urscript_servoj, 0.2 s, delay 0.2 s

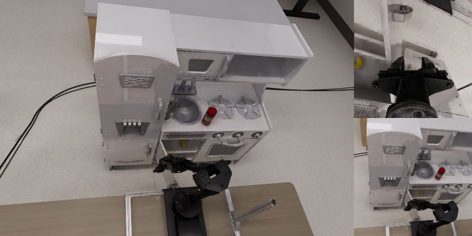R joints 22 -7 67 -2 13 2, 171 69 -96, 26 10 -96, -37 93 0, 33. Camera -197 253 876, 52 -24 -82, -14 -97 20
servoj([0.3894, -0.1275, 1.1777, -0.0272, 0.2336, 0.0336])
rq_move(99)

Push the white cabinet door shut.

servoj([0.0852, -0.1425, 1.2678, -0.1397, 0.0271, 0.1330])
rq_move(92)
